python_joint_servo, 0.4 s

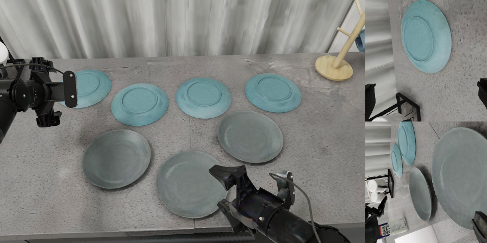R joints 36 60 -31 6 3 86, 257 -98 124, 71 55 -45, -36 -27 -89, 98. L joints -2 105 -95 -1 37 88, 521 308 151, 73 4 -68, -68 -4 -73, 98. Camera 13 -5 657, 62 -2 -78, -3 -100 0
right.servo_j([0.624, 1.042, -0.549, 0.099, 0.056, 1.498])
right.gripper.move(0.098)
left.servo_j([-0.034, 1.831, -1.660, -0.014, 0.653, 1.542])
left.gripper.move(0.098)

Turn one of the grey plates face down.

right.servo_j([0.632, 1.124, -0.536, 0.078, 0.091, 1.522])
